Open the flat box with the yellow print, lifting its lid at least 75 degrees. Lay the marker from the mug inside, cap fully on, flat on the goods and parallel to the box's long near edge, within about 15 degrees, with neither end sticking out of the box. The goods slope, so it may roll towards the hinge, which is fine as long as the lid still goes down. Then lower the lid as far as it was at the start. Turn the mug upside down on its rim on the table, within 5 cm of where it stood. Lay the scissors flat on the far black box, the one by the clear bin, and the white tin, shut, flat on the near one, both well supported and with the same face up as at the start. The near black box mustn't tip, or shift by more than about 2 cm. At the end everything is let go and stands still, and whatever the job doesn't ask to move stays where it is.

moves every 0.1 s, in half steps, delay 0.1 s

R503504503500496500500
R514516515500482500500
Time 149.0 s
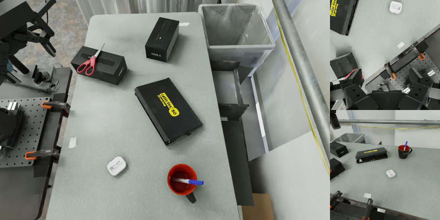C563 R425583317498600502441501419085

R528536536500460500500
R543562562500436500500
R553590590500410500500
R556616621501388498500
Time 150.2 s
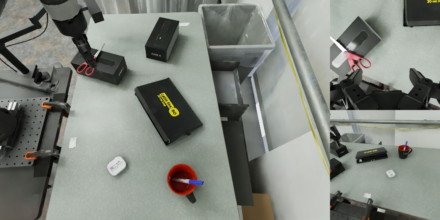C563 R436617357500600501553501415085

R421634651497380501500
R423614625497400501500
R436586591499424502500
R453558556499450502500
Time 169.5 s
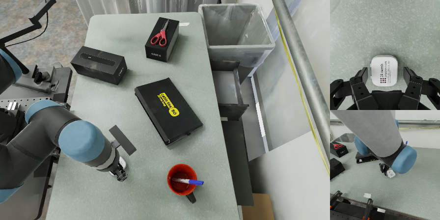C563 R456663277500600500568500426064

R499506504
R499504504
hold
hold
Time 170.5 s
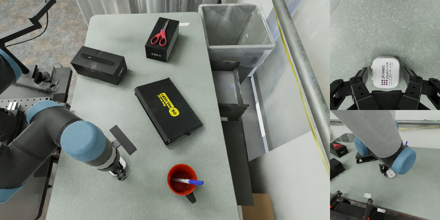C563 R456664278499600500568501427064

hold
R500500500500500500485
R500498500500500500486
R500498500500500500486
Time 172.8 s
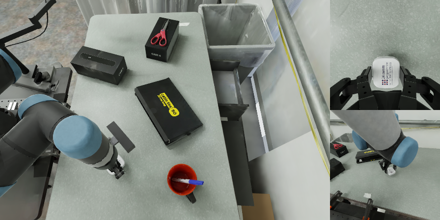C563 R456657278499600500568501427048

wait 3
R499500508
R505494531500502500490
R512486567
R519476611500504500490
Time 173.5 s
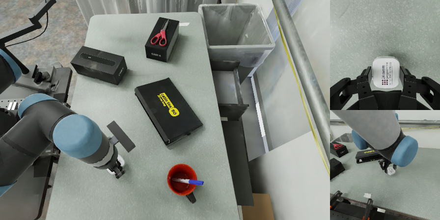C563 R456657279500600500568500426048

R523464658500506500490
R520454701500508500490
R509444738500510500490
R492438766500510500490
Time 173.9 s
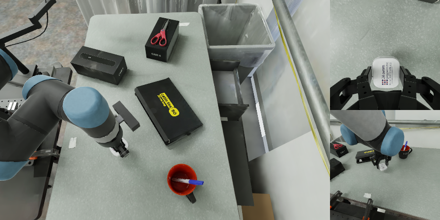C563 R459653295500600500566500425048

R488450712500508500490
R469446725500508500490
R447444735500508500490
R424438755500510500490
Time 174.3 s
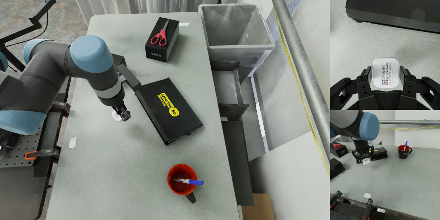C563 R458646324500600500563500422048

R432450703500508500490
R412448705500508500490
R398446698500508500490
R380444699500508500490
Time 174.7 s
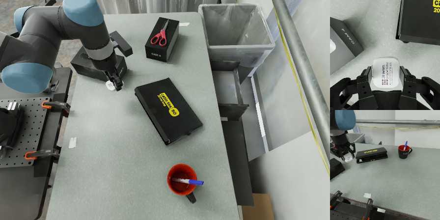C563 R450640350499600500560500420048

R371446690500508500490
R372450667500508500490
R386458636
R410468598
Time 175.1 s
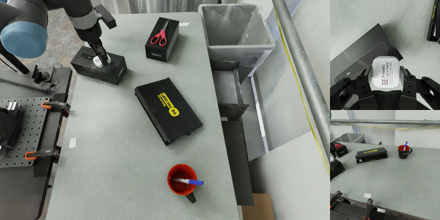C563 R435633373499600500558500418048

R440480563
R466488535
R481494519
R491498510
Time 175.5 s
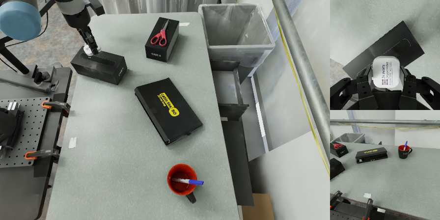C563 R427631382500600500556500417048

R494498505
R497500503
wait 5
R500512500
R500524500
R500536500
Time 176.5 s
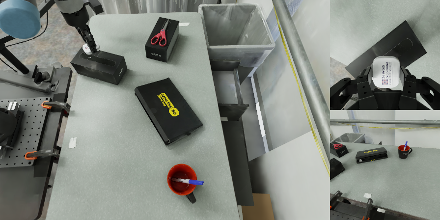C563 R426630383500600500556500417048

R498546499
R498540499
R496544499
R496546499
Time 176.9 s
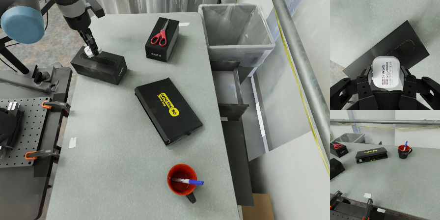C563 R427634383500600500556500417048

R496550499
R496552499
R496544499
R496538499
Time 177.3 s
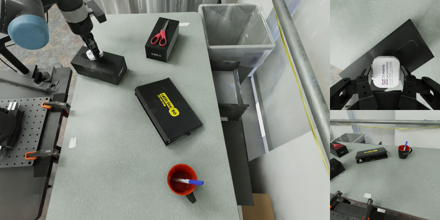C563 R427639383500600500556500417048

R497532497
R497526497
R497520497
R497516497499500502514
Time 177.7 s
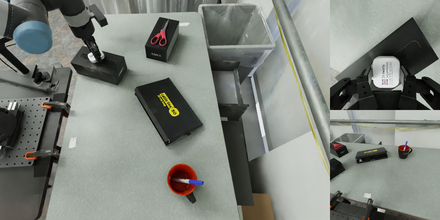C563 R427642383500600500556500417048

R497512497499500502514
R497508497499500502522
R497506497500500500522
R497492497500500500514
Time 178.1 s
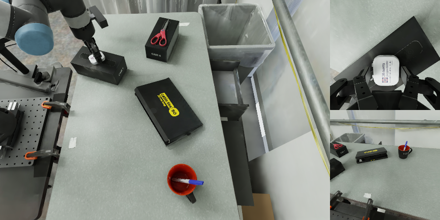C563 R426644383500600500556500417059

R499478497500500500508
R501464498
R502454501
R504446501
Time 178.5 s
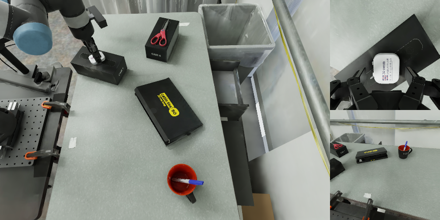C563 R426643383499600500557500418070

R504444501
R504442501
R504448501
R506460502
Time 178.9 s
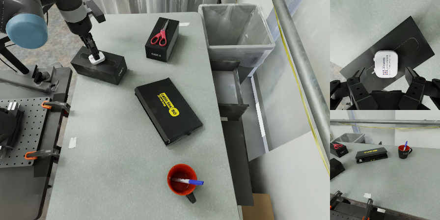C563 R425637383499600500557501418070

R506470502
R506478502
R506484502
R506486502
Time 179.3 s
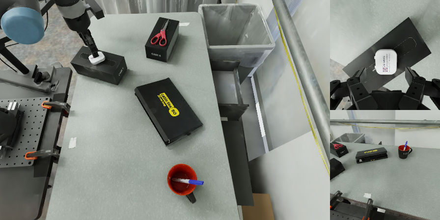C563 R425634383499600500557501418070

R506488502
R506490502
R504492501
R502496501
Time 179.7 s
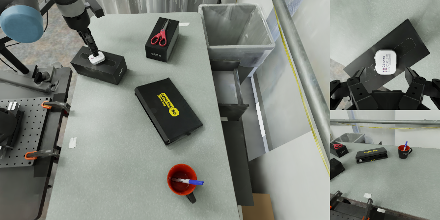C563 R426633383499600500557500418070

hold
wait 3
R508504496500506500500
R531510487507520498500
R570518472516542497500
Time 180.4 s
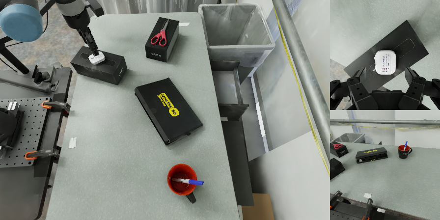C563 R426632383500600500556500417070

R612528449525568495500
R654538418535592494500
R688542383544614493500
R711542344553630492500
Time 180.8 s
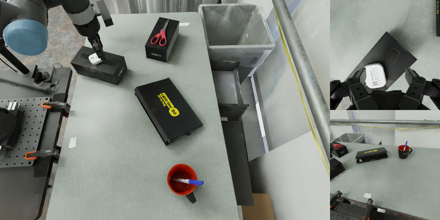C563 R439635378504599509534508406070

R667534368542604492500
R669530337547610490500
R665526309550614488500
R625520342538590491500
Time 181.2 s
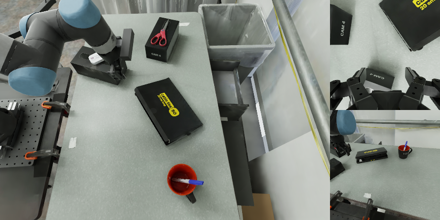C563 R462638361516596524488526404070

R626518313543596489500
R614512293546598487500
R605510273548600486500
R589506270549596484500
